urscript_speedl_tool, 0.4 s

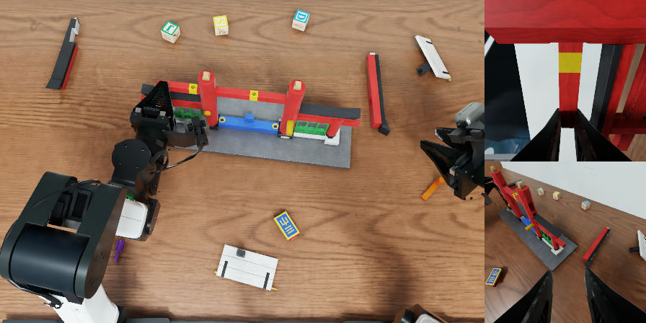R 317 666 274, -55 49 67, 77 -1 64, 34. L -132 730 396, 14 1 99, -2 100 -1, 16. Camera 885, 1 94 33, 100 -1 0

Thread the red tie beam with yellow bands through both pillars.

speedl(in_tool([0.000, 0.000, 0.000, 0.00, 0.00, 0.00]), a=5) # right
rq_move(159) # right
speedl(in_tool([0.001, 0.000, 0.000, 0.00, 0.00, 0.00]), a=5) # left
rq_move(221) # left
